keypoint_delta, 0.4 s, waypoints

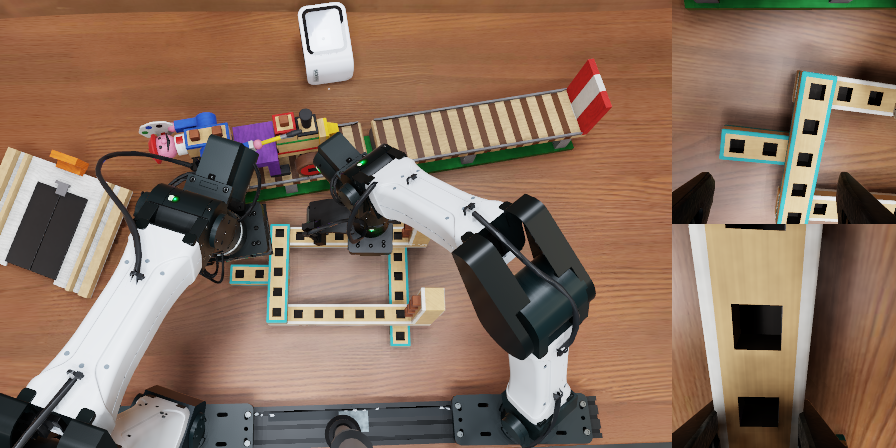R 61 885 269, 2 100 0, 1 0 100, 31. L -125 768 230, 11 97 21, 98 -14 14, 56. Camera 910, 1 95 31, 100 -1 0

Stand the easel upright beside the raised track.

R502472499501500530501500468 L496466466510491516501497523
